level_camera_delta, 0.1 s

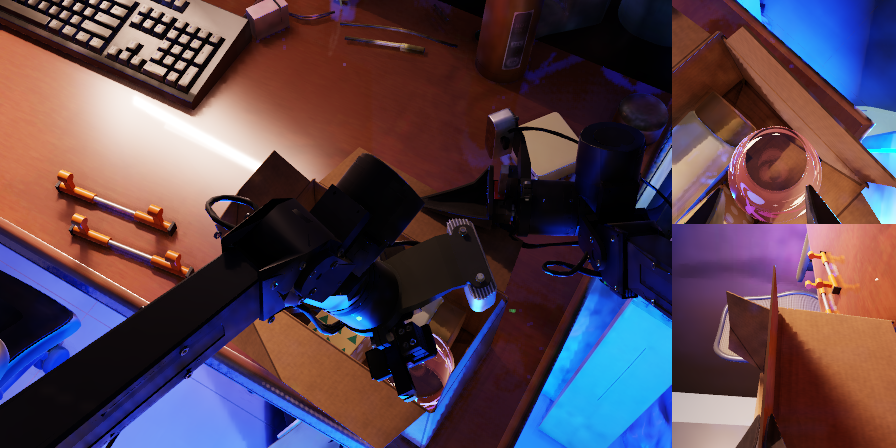R 87 742 471, -99 8 11, 9 99 14, 3. L 63 707 312, 49 87 9, 22 -3 -97, 41. Camera 874, -1 86 52, 100 2 0

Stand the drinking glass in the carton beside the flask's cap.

R500500500500500500497 L499498501501499500499
